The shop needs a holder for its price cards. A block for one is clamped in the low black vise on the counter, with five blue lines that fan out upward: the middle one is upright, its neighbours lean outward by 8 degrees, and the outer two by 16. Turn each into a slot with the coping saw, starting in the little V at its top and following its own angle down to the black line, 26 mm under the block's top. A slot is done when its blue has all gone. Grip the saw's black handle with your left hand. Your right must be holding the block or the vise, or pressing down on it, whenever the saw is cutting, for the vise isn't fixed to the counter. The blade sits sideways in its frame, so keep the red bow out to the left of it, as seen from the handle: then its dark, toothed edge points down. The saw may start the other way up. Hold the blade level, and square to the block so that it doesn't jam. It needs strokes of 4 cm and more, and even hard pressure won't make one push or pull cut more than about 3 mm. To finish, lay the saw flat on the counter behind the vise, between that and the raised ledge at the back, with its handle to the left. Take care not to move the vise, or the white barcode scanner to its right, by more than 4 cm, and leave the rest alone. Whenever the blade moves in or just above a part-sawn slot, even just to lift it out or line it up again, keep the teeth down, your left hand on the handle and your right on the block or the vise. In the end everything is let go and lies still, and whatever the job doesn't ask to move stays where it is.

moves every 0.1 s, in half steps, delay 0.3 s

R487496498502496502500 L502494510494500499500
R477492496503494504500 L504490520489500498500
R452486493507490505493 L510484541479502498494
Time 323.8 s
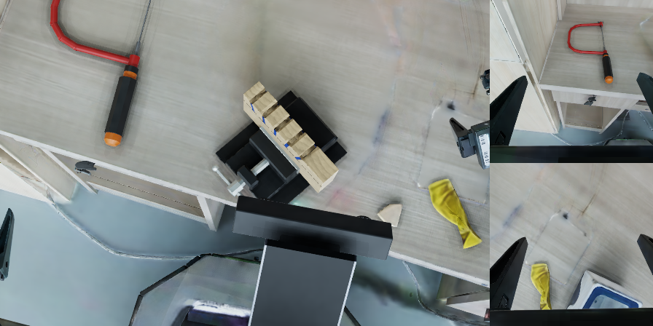C578 R578736319491579561595488529105 L428713286516527595599500483105

R434484486510486508493 L515484558471502497494
R447486488507486507495 L514488550475502499500
R450492485507488507493 L518498551478500500494
R444492484508486509494 L524504561478502500494
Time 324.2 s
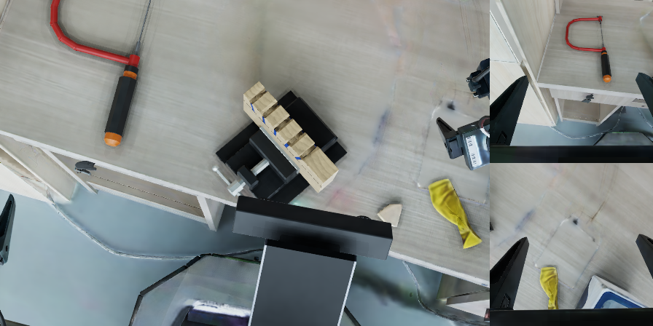C578 R570734319484575564593490535099 L430711293518539590598497482100

R437496480508484509500 L527508568474502501500
R441500479508486509493 L535518565476504503495
R440506475506484509494 L531524565478500504495
R439512471506484509500 L537532562478502502500
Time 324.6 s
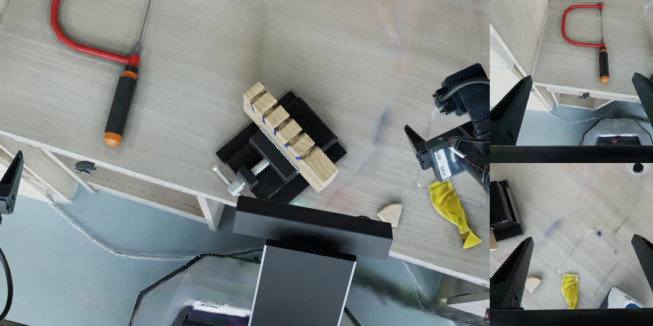C578 R560732317476571566591492542094 L433711302518552584598495482095

R461512479503490506500 L522520541486500501500
R464518474501490504493 L521524537488500502495
R456516472503488507493 L528532541486502503495
R446520464503484507500 L536546550483502505500
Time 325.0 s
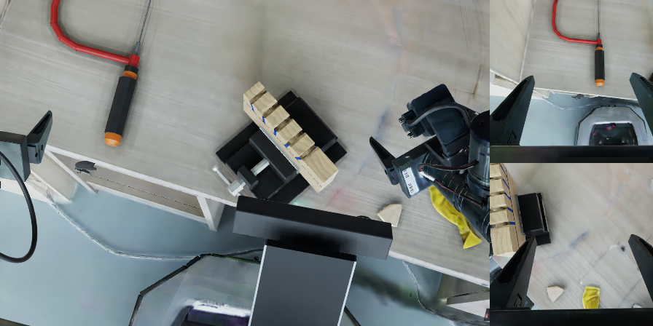C578 R549732313465565568587495550088 L439716314518564575598494482091

R466520474501490504500 L523532534488500502500
R470520473501490504495 L524534530490500502500
R465518468503488507495 L529542533489500504500
R457522457503486507500 L538558537485502505500
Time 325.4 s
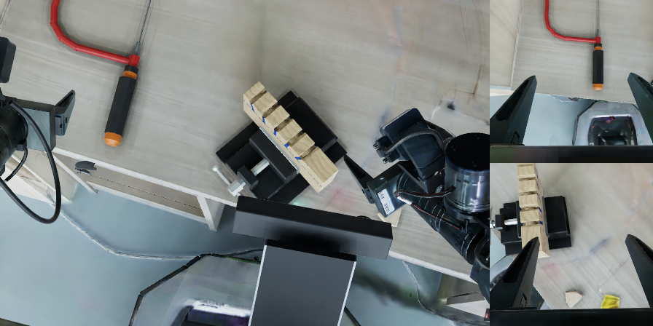C578 R540733308457560567583497556082 L444723321517571568598495481086

R473522468501490504500 L525540524489502504500
R485520476498492502500 L522540520491500504493
R488512482 L529546523491500504493
R488512480500494502500 L536564526487502507500
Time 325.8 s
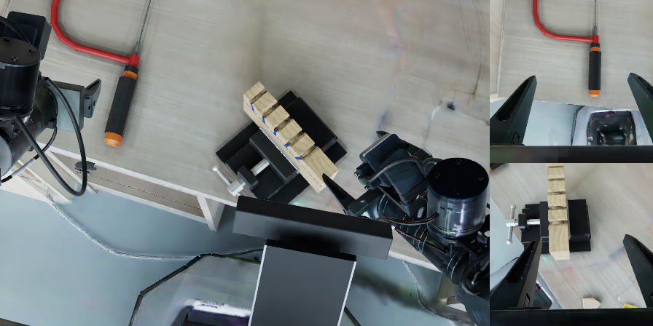C578 R533735303449555566579498562077 L449731327516577561598495481086

R491510485 L523544516491502504500
R498512492 L521538512494500503500
R502506498 L519536513496500503500
R502504498 L520542508493500503500
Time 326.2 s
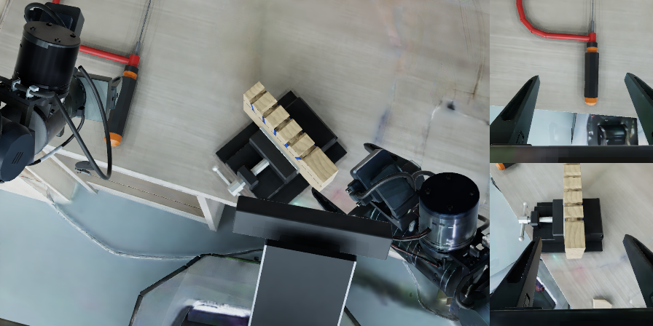C578 R530736300445553565576500564077 L455742331513583554598498480080

R502504498 L516534507493500503500
R502504498 L514524508
L509518506
L507516503498500502495
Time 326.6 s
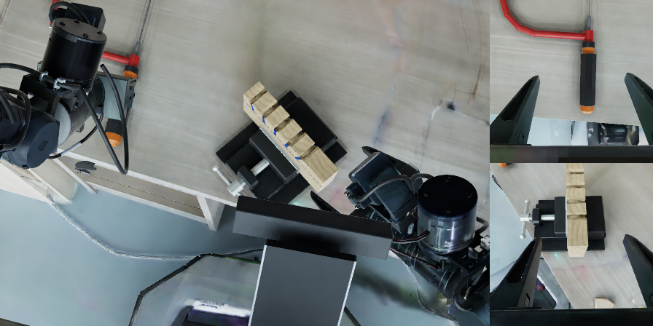C578 R530737299445553564576500565077 L458748332512585551598499480080

L507514503498500502495
L507512505
L507512503498498500500
L507512503
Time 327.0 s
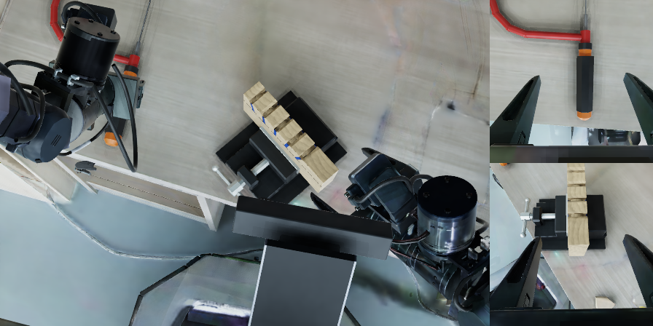C578 R530737299445554564576500565077 L460752333511586550598500479077

L507510505498500500500
L502506502
hold
hold
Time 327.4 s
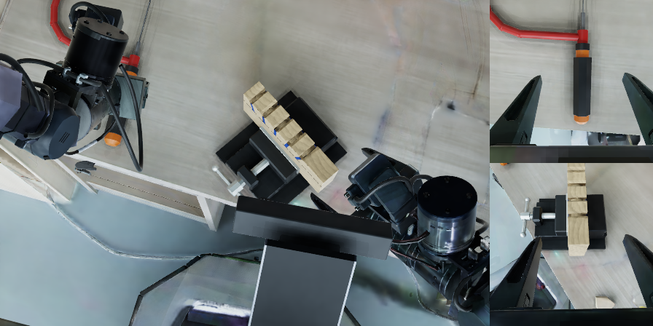C578 R530737299445554564576500565077 L461754333511587549598500479076

hold
R498510502500500500491 L500508500500500500494
R496522503500500500491 L500518500500500500494
R494542503498498498484 L502540498500500500486
R493558505498498498488 L500556492500500500488
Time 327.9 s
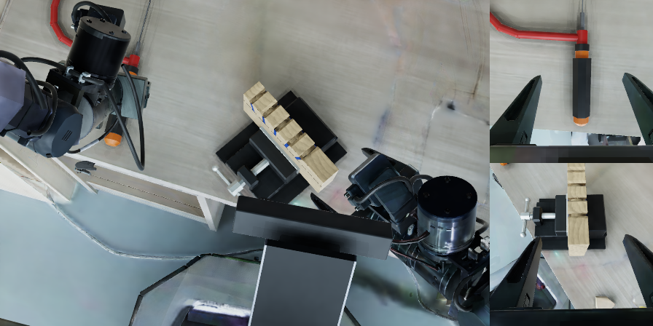C578 R530737299445553564576500565076 L461755334510587548598500479075

R492556510497500496487 L498558490498500502487
R490550510495500497493 L498548490496502503492
R489532514498500498493 L499534496498502500492
R487520519 L498528498500500500495
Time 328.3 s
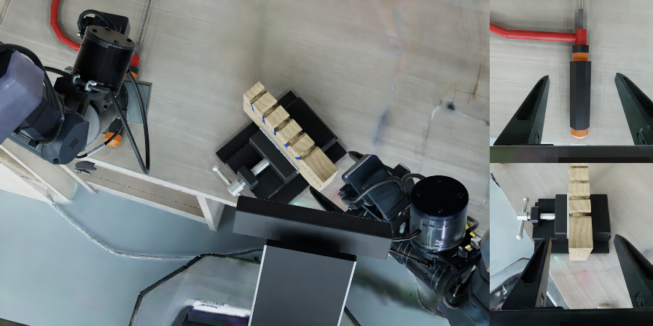C578 R528745300444553564575500566056 L462763333511587549598500479058

R491514516 L496520501
R492508512 L498516498
R496504509500500500460 L498506498500500500460
R497500507500500500460 L498502498500500500460
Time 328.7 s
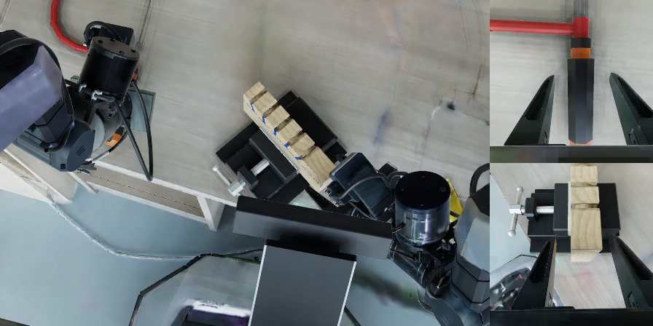C578 R526750302444555563575500566050 L462768333511587549598500478051

R499498504500502500464 L498500500500500500464
R498498502500500502474 L498500500500500500477
R500500502500500500474 L498500500500500500477
R500500502500500500474 L498500500500500500477
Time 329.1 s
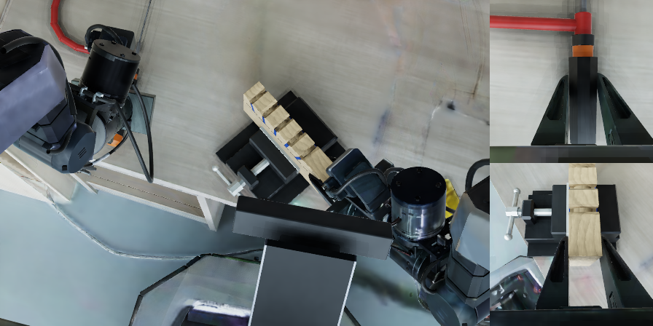C578 R526750303445554563575500566026 L462770333511587548598500478024

L498486500
L500472500
L500460502
L503456507
L504458509
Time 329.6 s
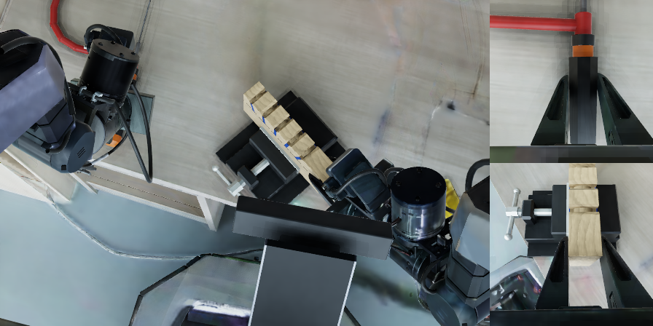C578 R526750303445554563575500566026 L462769332510588547598500478024

L505464507
L505470505
L505474507
L503476507
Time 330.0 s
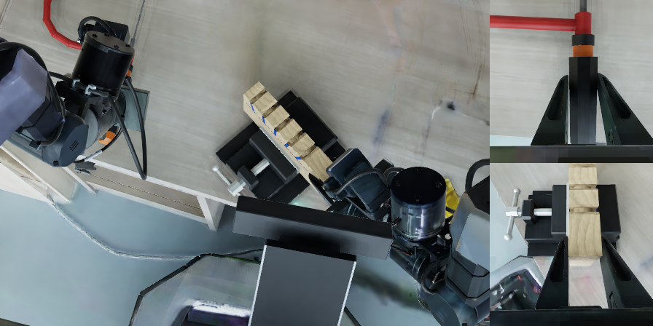C578 R526750303445555563575500566026 L461763332510588546598500478024

L505478507
L503478507
L505478507
L503484507
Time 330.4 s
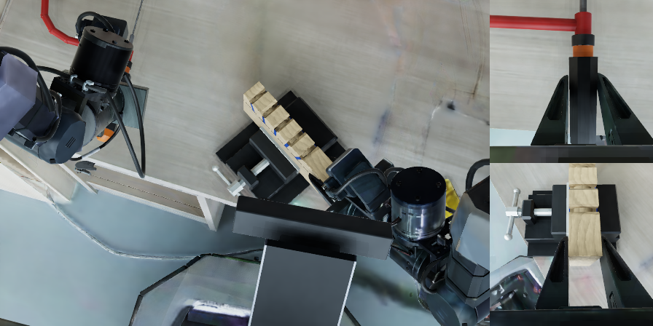C578 R526750303445555563575500566026 L461759332510588546598500478024

L503490507
L503494506
L503494506
L503494506
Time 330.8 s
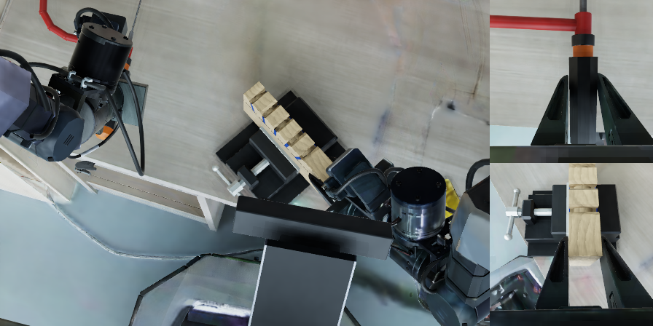C578 R526750303445555563575500566026 L461757332510588547598500478024

L503494506
L503496504
hold
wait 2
L513490491500502502490
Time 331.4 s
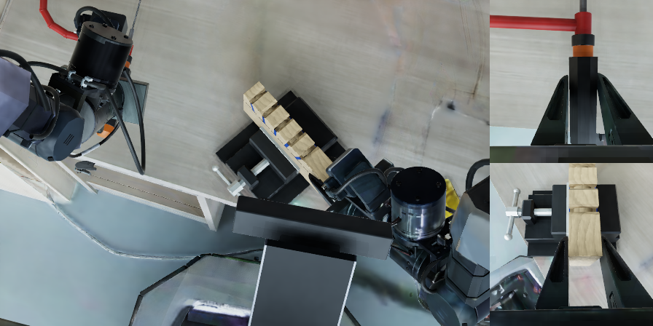C578 R526750303445555563575500566026 L461757332511587548598500478024

L524480485498504502490
L548460466496512503490
L560446454495516505490
L570434440495522507490
L568430432498522509490
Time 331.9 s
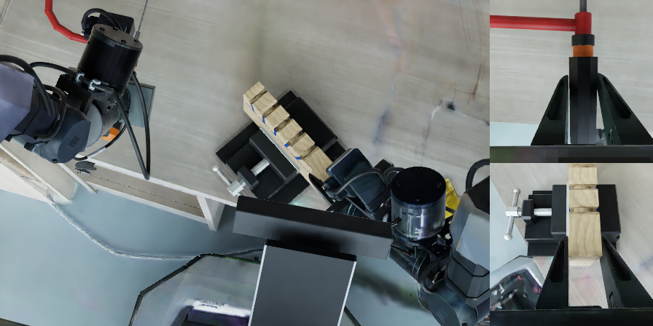C578 R526750303445555563575500566026 L464754330510588547597502477024

L564434420502526508490
L559438413502530510490
L545454418504530509490
L539466427506528509490
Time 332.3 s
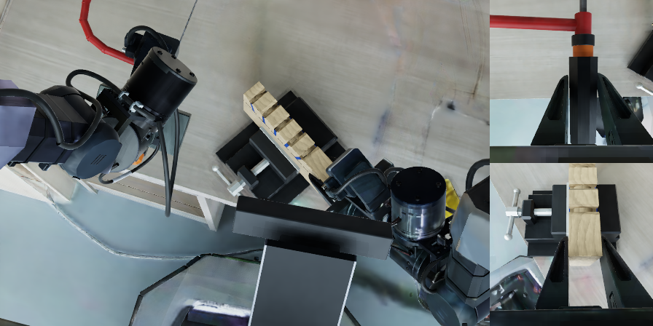C578 R526750303445555563575500566026 L476742318510589544593507465024

L531476431506524509490
L529488429508526509490
L529498427509528506490
L523506428508526509490
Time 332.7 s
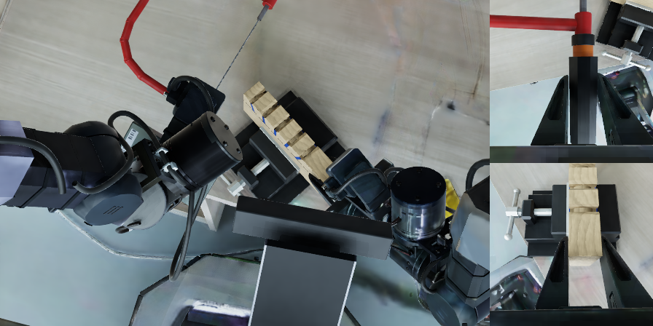C578 R526750303445555563575500566026 L485733304512588545585514449024

L517518429510526508490
L514526434512524508490
L509530439509522506490
L505522460505516505490
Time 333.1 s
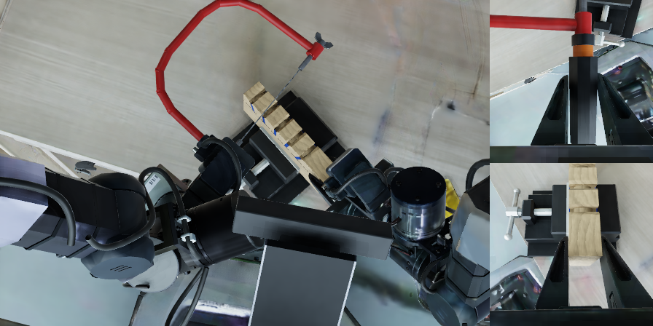C578 R526750303445555563575500566026 L491731291518585549575521437024

L499526476503510506490
L497528484505508503490
L495530483505508505490
L493526485503506506490
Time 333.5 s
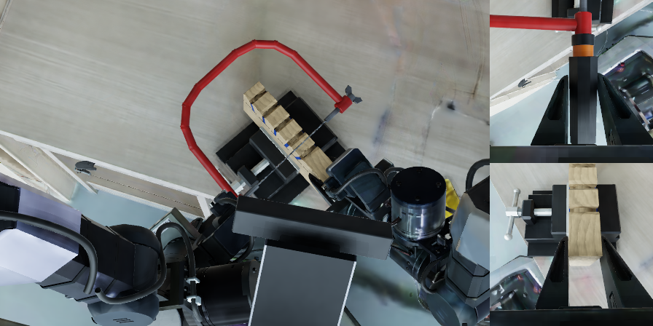C578 R526750303445555563575500566026 L493735281522583551567525430024

L496522489501506506490
L497516493
L493516497
L492518500
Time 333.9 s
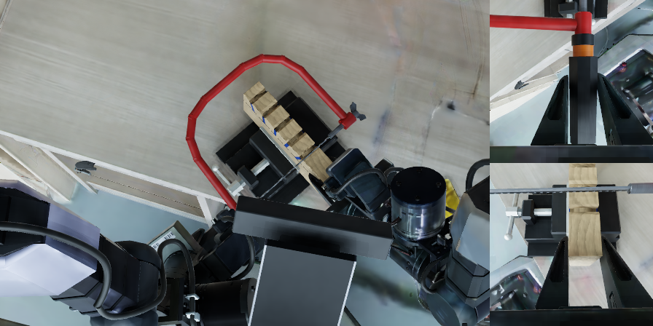C578 R526750303445555563575500566026 L493740279523582552564528428024

L492520502
L492518502
L492514502
L494508501
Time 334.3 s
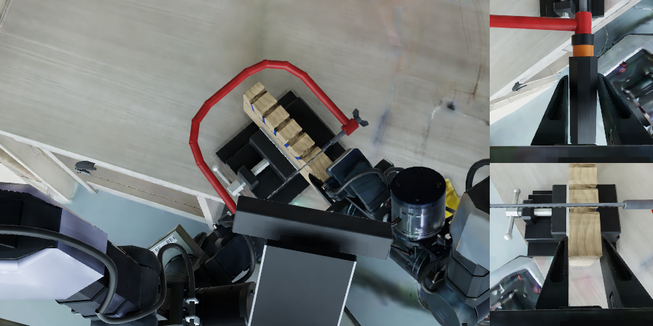C578 R526750303445555563575500566026 L493742278524582552563528427024

L496506499
L496506499
L494506499
L494506499
